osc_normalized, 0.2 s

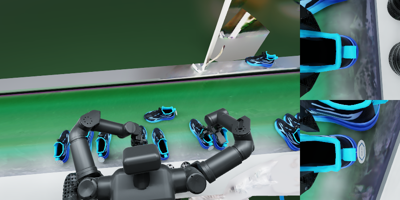R 342 -467 81, 0 1 -100, -31 95 1, 70. L 313 31 81, 0 0 -100, 8 100 0, 73. Camera -88 -48 1419, 51 -2 -86, -8 -100 -3

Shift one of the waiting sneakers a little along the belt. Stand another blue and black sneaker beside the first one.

[0.005, 0.003, 0.050, 0.004, -0.001, 0.001, 0.45, 0.004, 0.002, 0.050, -0.004, -0.004, 0.004, 0.42]
